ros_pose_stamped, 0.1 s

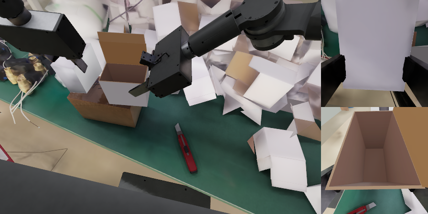R 424 133 244, -8 74 -67, 99 10 -1, 69. L 433 330 256, 27 -1 -96, 1 -100 1, 59. Base. Head 12 58. Camera 150 17 562, 54 10 -84, 20 -98 1
right_pose: {position: {x: 0.4236, y: 0.1329, z: 0.2441}, orientation: {x: -0.613, y: -0.678, z: -0.270, w: 0.303}}
right_gripper: {position: 0.0692}
left_pose: {position: {x: 0.4328, y: 0.3299, z: 0.2564}, orientation: {x: 0.990, y: 0.006, z: 0.138, w: 0.004}}
left_gripper: {position: 0.0594}
base: {forward: 0.0000, left: 0.0000, turn_left: 0.000}
head: {pan: 0.208, tilt: 1.013}

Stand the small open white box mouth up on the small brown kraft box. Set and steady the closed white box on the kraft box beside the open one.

right_pose: {position: {x: 0.4295, y: 0.1429, z: 0.2447}, orientation: {x: -0.618, y: -0.673, z: -0.274, w: 0.300}}
right_gripper: {position: 0.0656}
left_pose: {position: {x: 0.4315, y: 0.3395, z: 0.2564}, orientation: {x: 0.990, y: 0.010, z: 0.138, w: 0.003}}
left_gripper: {position: 0.0576}
head: {pan: 0.206, tilt: 1.012}
